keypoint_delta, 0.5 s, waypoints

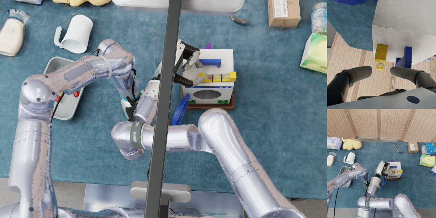R 99 1003 422, 83 56 -7, -3 16 99, 29, tips 2 100 114, -10 126 139, -17 88 82, -34 80 76, -54 84 76. L 7 1127 310, 82 24 -52, -18 97 17, 30, tips -9 98 123, 7 124 147, 12 80 78, 30 77 73, 48 81 67. Camera 1221, 0 95 30, 100 0 0

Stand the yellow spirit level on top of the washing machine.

R541474508504502526492504515t500500499 L502500492510471504500529514t500499501i500500500m500500500l500500500
